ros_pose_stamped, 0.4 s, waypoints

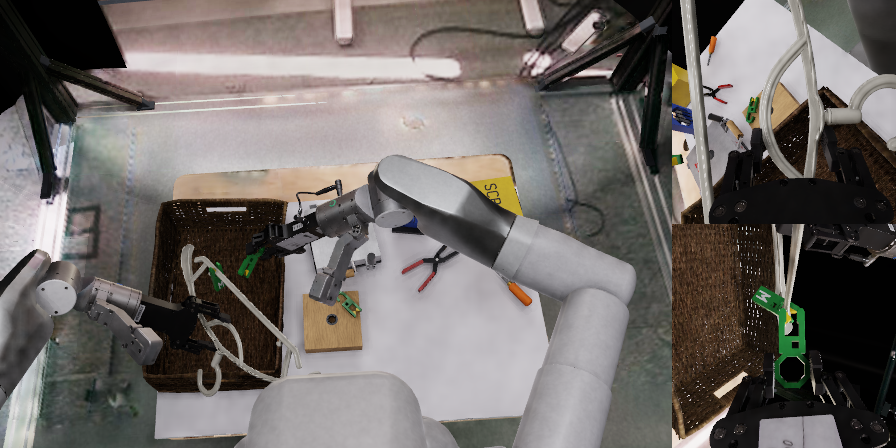R 401 113 288, -8 83 -55, 0 55 84, 29. L 281 201 236, -21 -83 -51, -70 49 -51, 48. Camera 14 -5 1238, 41 -1 -91, -7 -100 -2
right_pose: {position: {x: 0.4009, y: 0.1130, z: 0.2879}, orientation: {x: 0.017, y: -0.879, z: -0.475, w: 0.034}}
right_gripper: {position: 0.0288}
left_pose: {position: {x: 0.2806, y: 0.2014, z: 0.2358}, orientation: {x: 0.292, y: -0.819, z: 0.410, w: 0.274}}
left_gripper: {position: 0.0484}

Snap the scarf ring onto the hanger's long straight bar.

right_pose: {position: {x: 0.3784, y: 0.1208, z: 0.2807}, orientation: {x: -0.022, y: -0.878, z: -0.476, w: 0.040}}
right_gripper: {position: 0.0000}
left_pose: {position: {x: 0.2806, y: 0.2012, z: 0.2357}, orientation: {x: 0.291, y: -0.820, z: 0.410, w: 0.274}}
left_gripper: {position: 0.0089}
